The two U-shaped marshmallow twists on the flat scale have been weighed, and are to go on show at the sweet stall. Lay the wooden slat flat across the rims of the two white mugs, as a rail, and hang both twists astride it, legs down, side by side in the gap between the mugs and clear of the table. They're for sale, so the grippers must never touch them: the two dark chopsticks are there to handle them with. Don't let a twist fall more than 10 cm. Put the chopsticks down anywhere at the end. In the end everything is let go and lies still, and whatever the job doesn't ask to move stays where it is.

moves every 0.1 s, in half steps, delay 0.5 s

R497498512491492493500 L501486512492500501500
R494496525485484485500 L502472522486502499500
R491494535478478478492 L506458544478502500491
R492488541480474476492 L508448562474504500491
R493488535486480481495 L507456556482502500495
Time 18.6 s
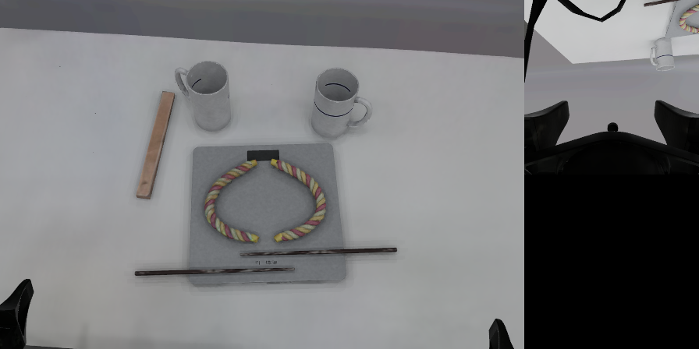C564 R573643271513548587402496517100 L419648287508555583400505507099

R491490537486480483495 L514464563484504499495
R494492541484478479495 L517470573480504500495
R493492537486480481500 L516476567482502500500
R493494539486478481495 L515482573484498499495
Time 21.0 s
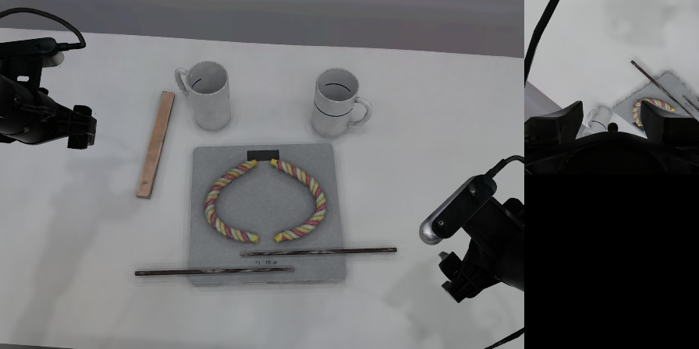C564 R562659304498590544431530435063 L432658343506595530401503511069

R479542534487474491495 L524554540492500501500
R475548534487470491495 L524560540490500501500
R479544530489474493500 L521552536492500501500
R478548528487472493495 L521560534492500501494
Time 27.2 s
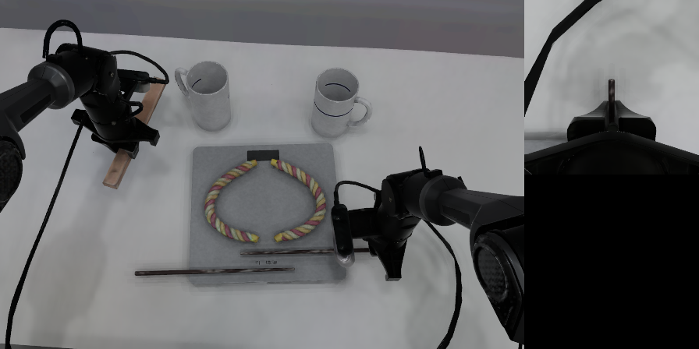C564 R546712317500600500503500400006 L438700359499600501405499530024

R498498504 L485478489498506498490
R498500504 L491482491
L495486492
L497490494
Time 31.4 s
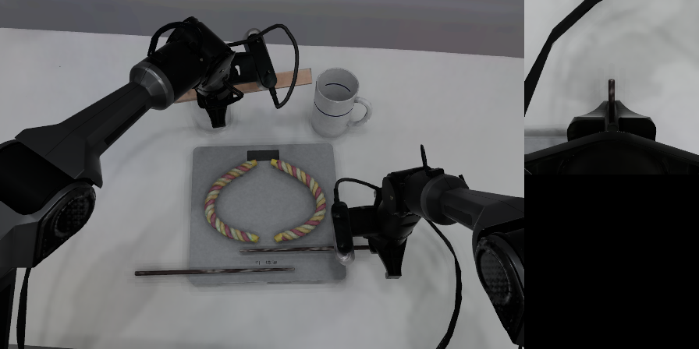C564 R546712318499600501503501400006 L483679378500589545492455589024

L526510520504510504490
L521504512502508502490
L517508509
L515510507
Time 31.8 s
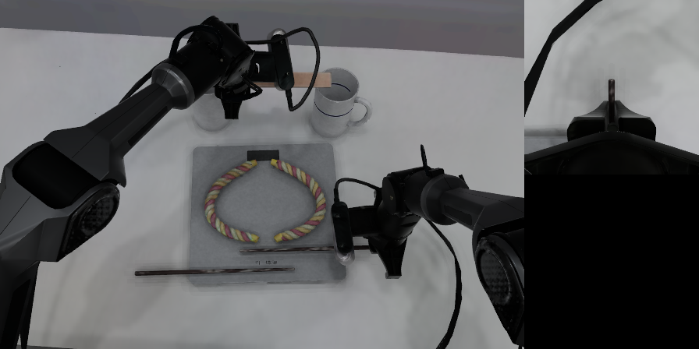C564 R546712318499600500503501400006 L489680383502587549502451587024

L513514509
L511516509
L509514509
L509506509
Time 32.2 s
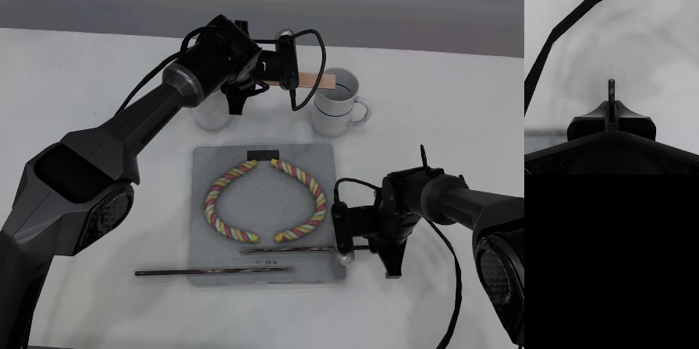C564 R546712318499600500503501400006 L490681385503587549507451587024

L509504509
L509504507
L507504507
L507506505
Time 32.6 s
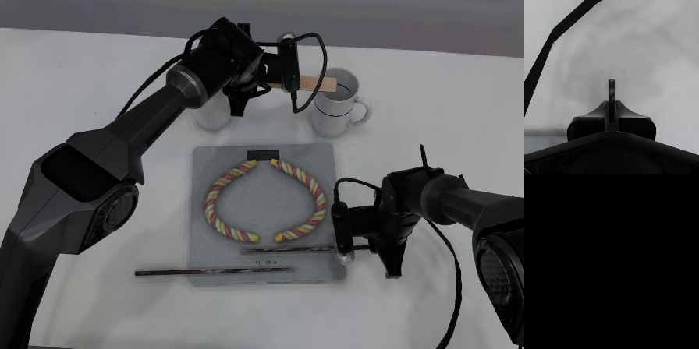C564 R546712318499600500503501400006 L491684386502587549508451587024

L507504505
L504504504
hold
hold
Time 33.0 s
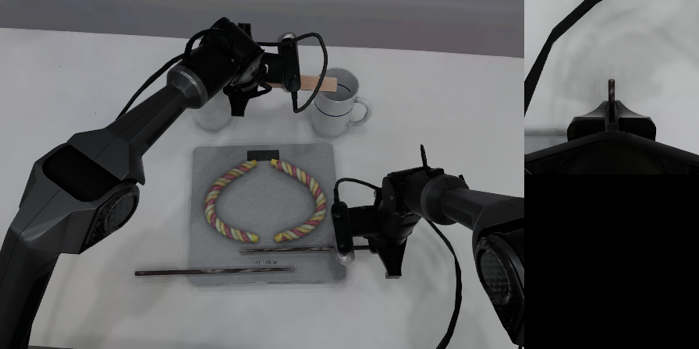C564 R546712318499600500503501400006 L491684386503587549508451587024

hold
hold
L500498498498498500518
L500496498498498500518
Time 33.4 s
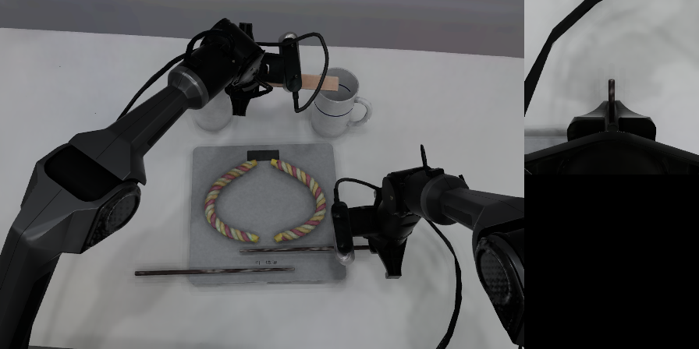C564 R546712318499600500503501400006 L492684387504587550508450586024

L499480486498498500514
L496460474
L483460449492498501500
L471468428488498501500
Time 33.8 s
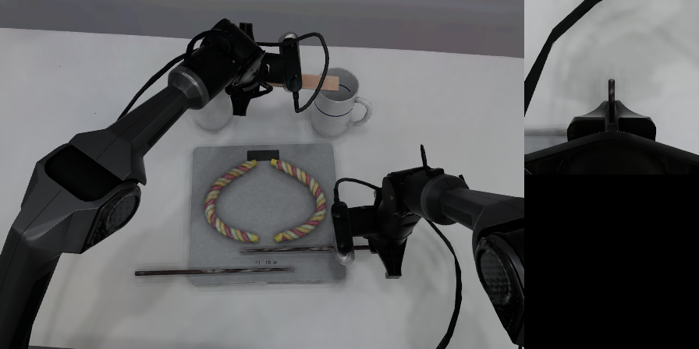C564 R546712318499600500503501400006 L492684387504587550508450586033

L469480424486498501500
L467498425486498499500
L467510425486498497500
L467516425484498497500
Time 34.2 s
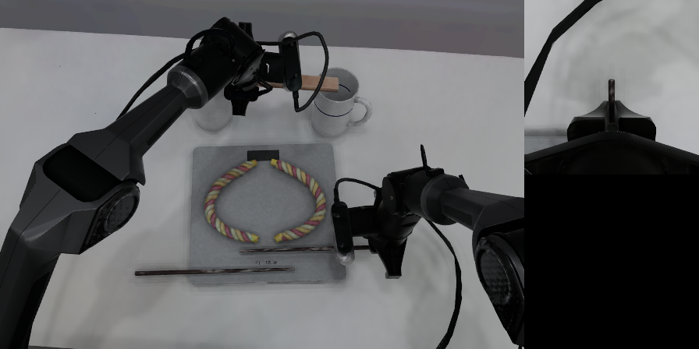C564 R546712318499600500503501400006 L490681383503588548507452587041

L465518425484496497500
L461518425484496497500
L459516427484496497500
L459518425484496497500
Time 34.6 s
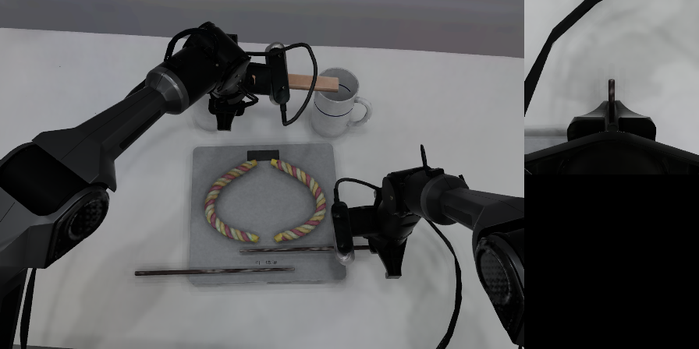C564 R546712318499600500503501400006 L484680372501591541507459591041

L457518426484496497500
L457518428484496499500
L457520428484496499500
L457520426484498499500
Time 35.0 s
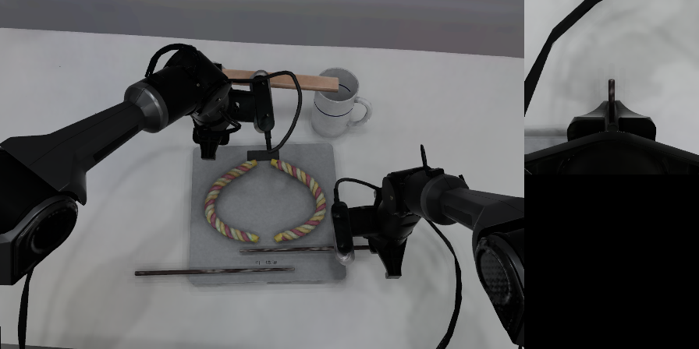C564 R546712318499600500503501400006 L478685358501595531506469595041

L457520426484498499500
L457520424484498499496
L457522424484498499500
L457522426484498499500
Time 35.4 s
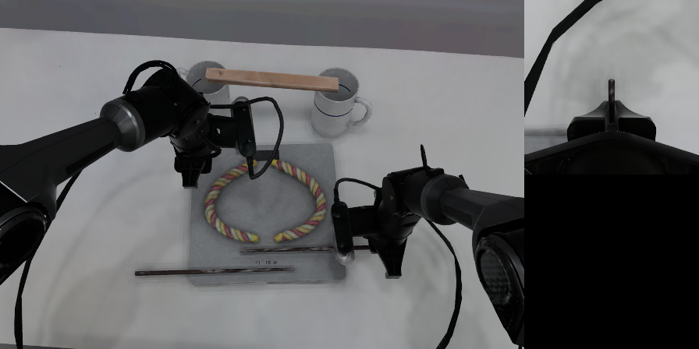C564 R546712318499600500503501400006 L472688348500597523503477597041

L459526425484498499500
L461530425484498499500
L463532425486498499500
L470536430488500499500
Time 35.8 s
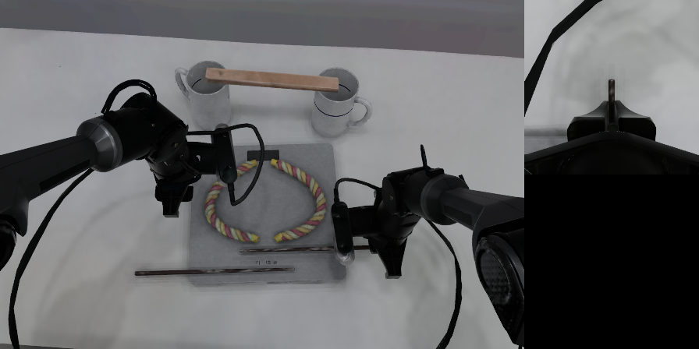C564 R546712318499600500503501400006 L465692335499599514501486599038

L477536440492500499500
L483534449494500499500
L486528459
L489522467
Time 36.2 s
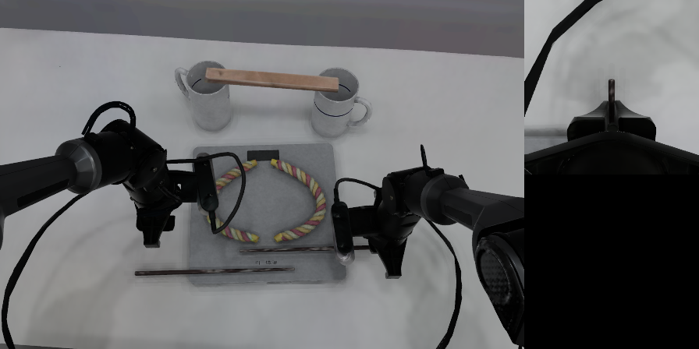C564 R546712318499600500503501400006 L457697322499600504499496600037

L493520470
L498516474
L498514476496500500500
L498514478
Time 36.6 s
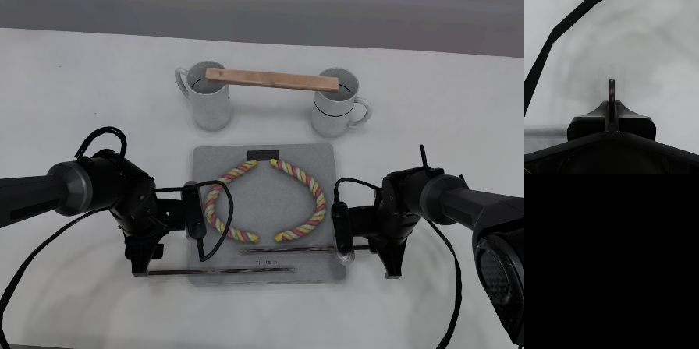C564 R546712318499600500503501400006 L455703315499600501499499600037

L496516476
L496518474
L494518476
L496512480
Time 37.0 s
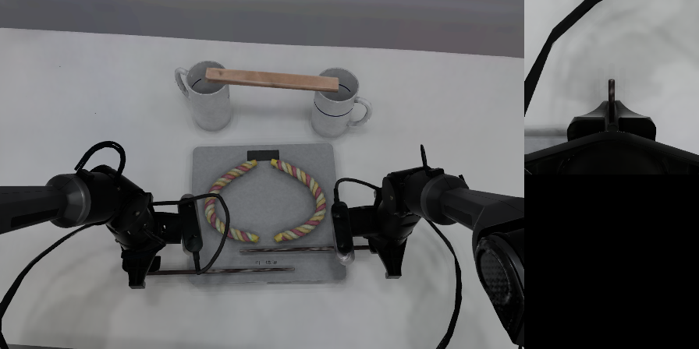C564 R546712318499600500503501400006 L454705313500600502499498600037

L497508484
L497506484
L495506484
L495506484
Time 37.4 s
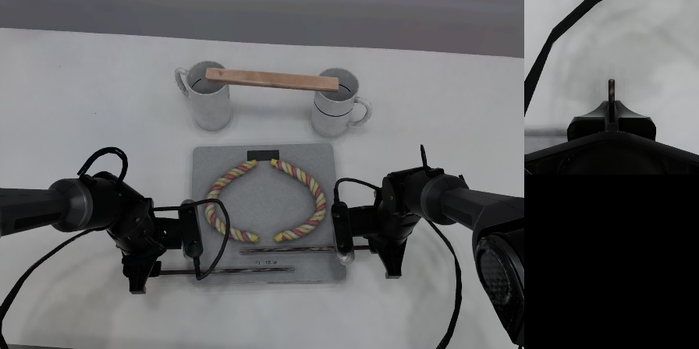C564 R546712318499600500503501400006 L454707311500600501499499600037

L495504488
L497502494
hold
hold
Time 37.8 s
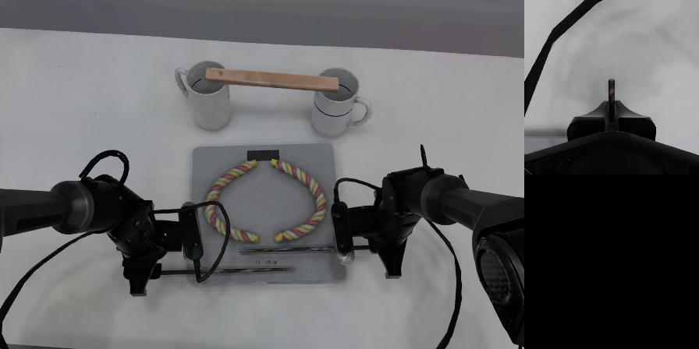C564 R546712318499600500503501400006 L454708310500600501499499600037

hold
L502518498500500500492
L506536497500498500492
L506542499500498500494
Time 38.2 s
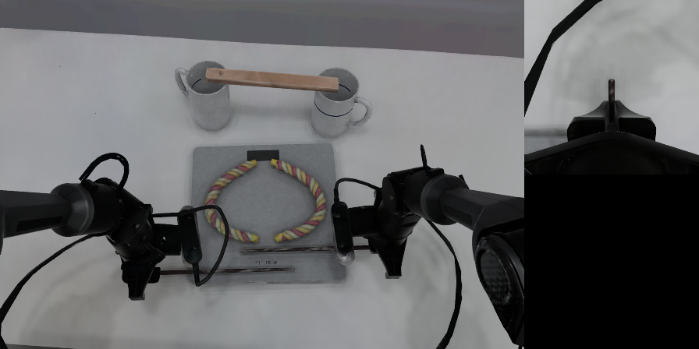C564 R546712318499600500503501400006 L454708309499600500499500600036

L506538503
L505524506
L502512504
L500504504502502498471
L500502504502502498471
L500500504502502500486
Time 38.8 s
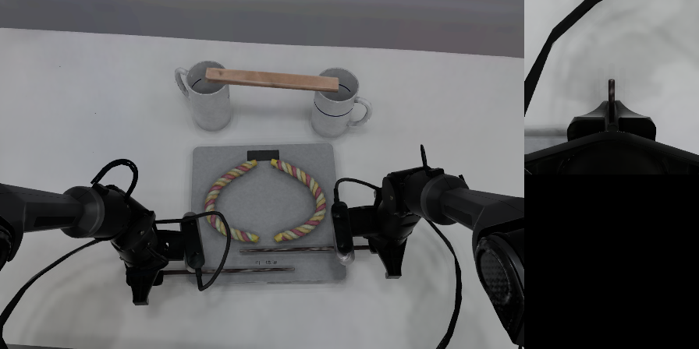C564 R546712318499600500503501400006 L454715308499600499498501600028

L500500504502502500494
L500500504502502500494
L500500504502502500494
R515486509504494496495 L485482511504506504494
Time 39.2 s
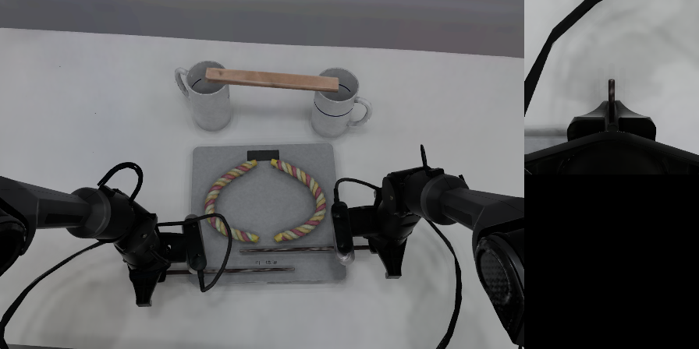C564 R546712318499600500503501400006 L454716308500600499497501600006

R528474518505490493495 L472464521507510505494
R547450536511482487495 L451432537511518513494
R563430551514478483495 L434410546514522519494
R556422567520472478495 L437406564516530525494
R545422574520468476495 L453408583520532526494
R525426580522464474495 L474418595522534526494
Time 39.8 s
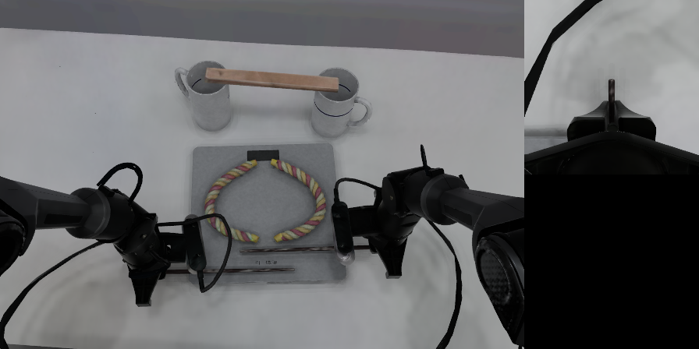C564 R548710319501600502506502400006 L453713310499600502500498600006

R511428581522464474495 L487424600523534528494
R499430580522464474495 L497426599523534528494
R489430579522464474495 L503428596523536528494
R485434574522464474495 L508430590521536530494
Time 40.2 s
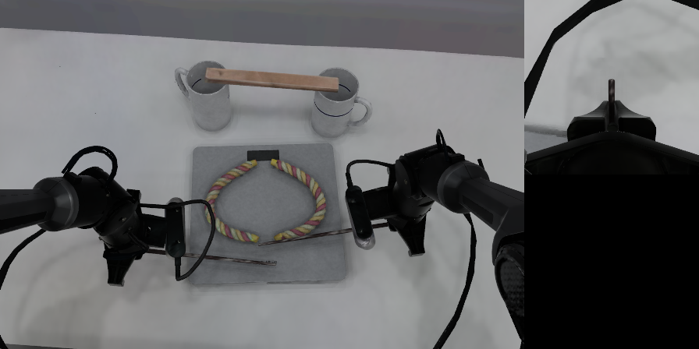C564 R555699331511599514522511403006 L445700320488599512517490598006

R482438570520464472495 L514432587521536530494
R478440564520464472495 L519430583521534530494
R473440561520464472495 L523430578521534530494
R469440557522466472495 L527430574523534530494
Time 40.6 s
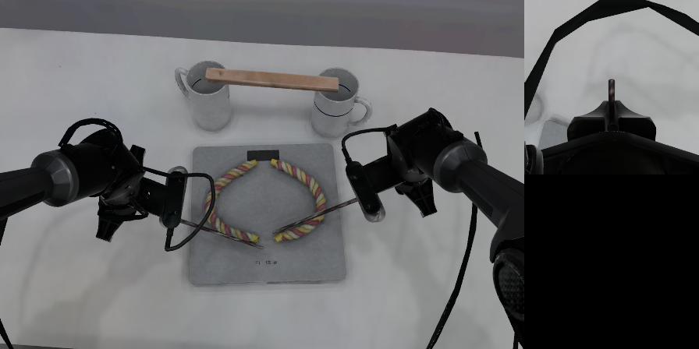C564 R555690343518594528540519410006 L445690334480595525534482592006

R467440555522466472495 L529430572523534530494
R464442549522466472495 L532430565523534530494
R462442546522464472495 L536430563523534530494
R458444542522464472495 L539432557523534530494
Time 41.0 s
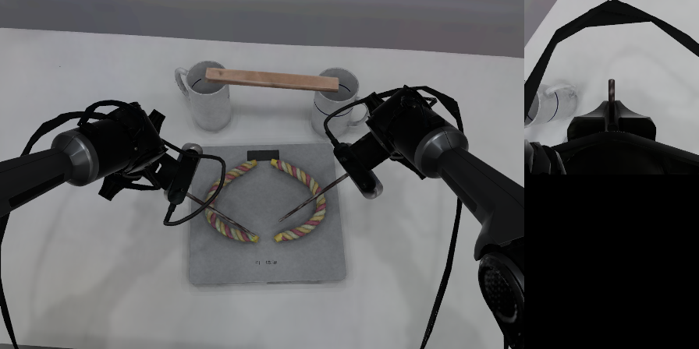C564 R549679356524586545562523425006 L449680349473586542557479579006

R451444541524464472495 L543434552525534528494
R455456534522468476495 L538446543522530526494
R464468525518474480495 L529458536520524520494
R474480518515480485495 L525466528516518517494
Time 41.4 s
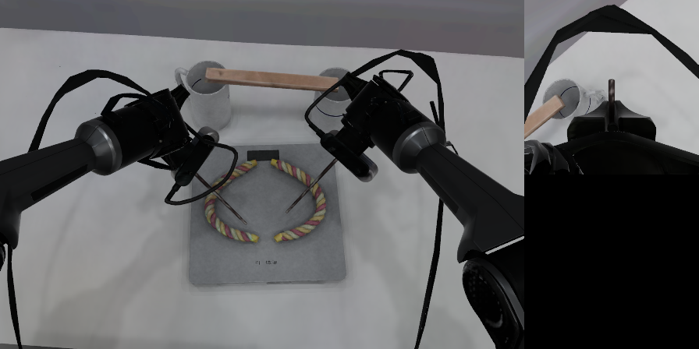C564 R544671363526578558576520438006 L454672359471578556573480565006

R481486514511484489495 L522470524513514513494
R487492509507488491495 L518474518511512509494
R488502505505490491495 L516480519511512507494
R490508503505490491495 L516486517511512507494
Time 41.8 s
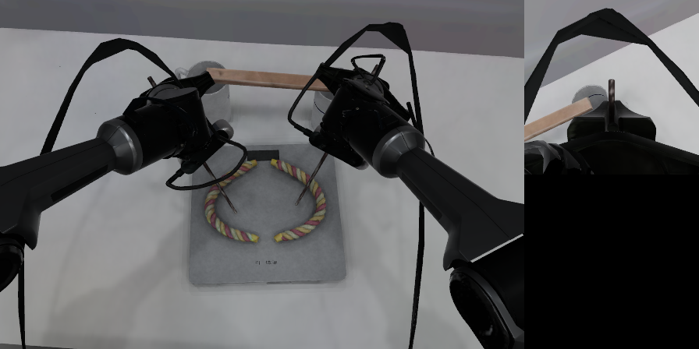C564 R536664368523567570589515457006 L461666365472568568586485549006

R490512503507488491495 L516492517511512509494
R488512505507488491495 L515496515511512509494
R490508503505490493495 L509496509509508505494
R494506501502494496495 L505492506506504503494
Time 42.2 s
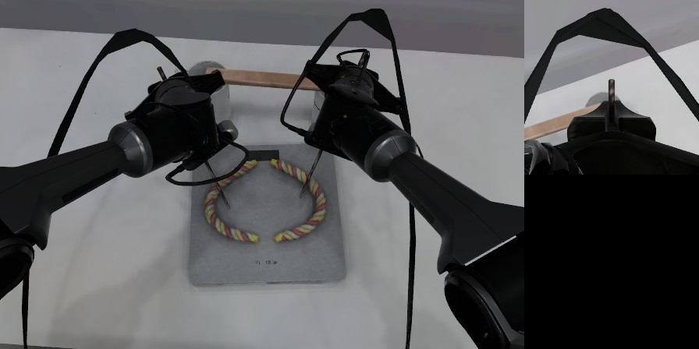C564 R533662371521562576592513464006 L463664368474563573590488543006

R498504498 L502490504
L500490502
L500490502
L500490502
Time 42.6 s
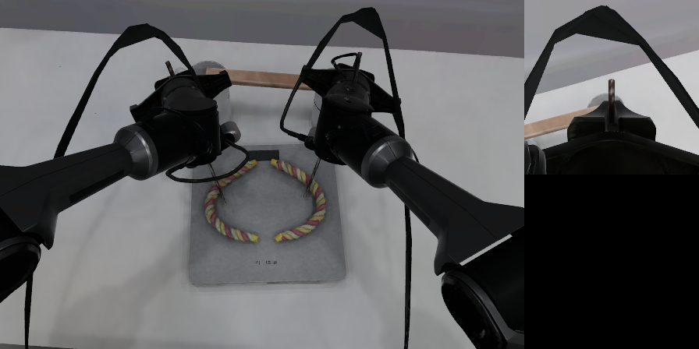C564 R532663372519558579595510469006 L466665370476559577593491536006

L500490502
L498492502
L498494500
L498494500
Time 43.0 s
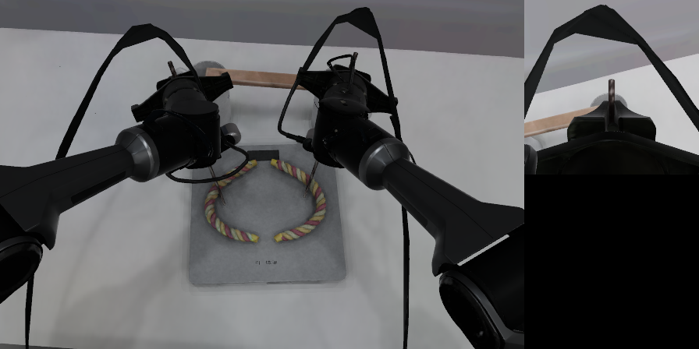C564 R531664372518558579595510470006 L466665370477559577593491535006

L498494500
L498496500
L498496502
L498496502
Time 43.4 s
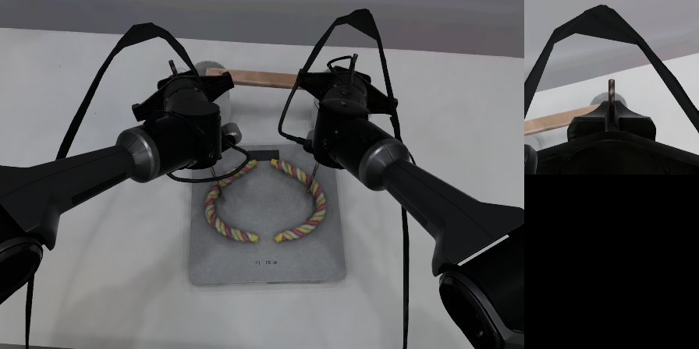C564 R531664371518558579595509471006 L466665370477558578593491534006

hold
hold
hold
hold
hold
